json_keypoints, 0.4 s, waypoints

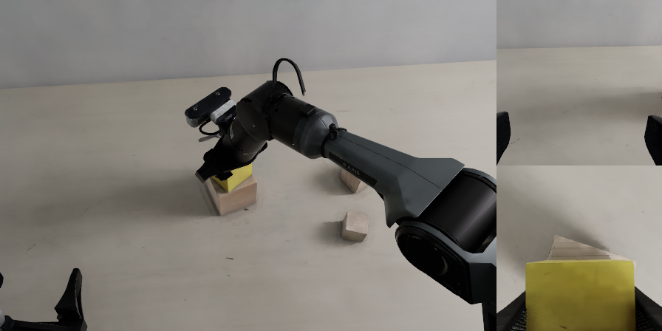R 399 34 122, 27 25 -93, 64 -76 -2, 59. L 176 296 187, 96 -2 -27, -3 -100 -3, 100. Camera 0 23 710, 55 -3 -84, -6 -100 0
{"right": {"points": [366.7, 4.6, 233.6, 373.9, 64.6, 122.7, 424.8, 4.3, 121.5]}, "left": {"points": [60.9, 298.6, 219.2, 174.8, 236.4, 185.4, 178.1, 356.1, 188.6]}}

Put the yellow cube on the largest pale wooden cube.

{"right": {"points": [367.4, 6.1, 233.0, 379.7, 62.0, 122.2, 423.5, 9.8, 121.7]}}
